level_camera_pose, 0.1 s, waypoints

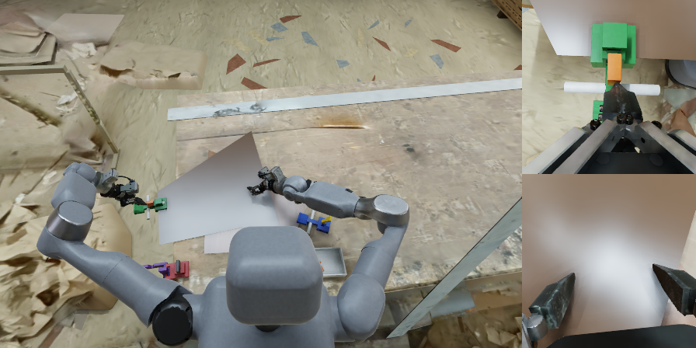R -5 1132 744, -55 66 52, 68 -1 73, 87. L -475 1101 602, 49 87 11, 24 0 -97, 0. Camera 1141, 2 82 57, 100 -2 0
R499783436445566552568499573087 L381775400549587511524500403000

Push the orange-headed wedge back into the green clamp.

R499783436446567551568499573086 L379770401549586512523500403000
